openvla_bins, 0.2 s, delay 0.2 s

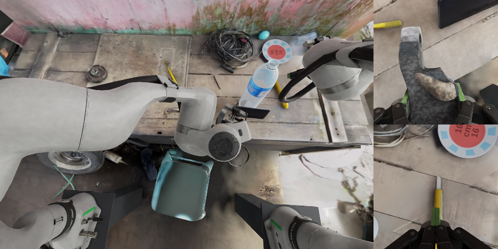R 481 -228 683, -9 -16 98, 96 -27 4, 1. L 155 30 667, 21 -6 98, 88 46 -16, 66. Camera 727, -3 -28 -96

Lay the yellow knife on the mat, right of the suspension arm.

132 142 140 123 130 131 126 128 128 128 128 128 128 72
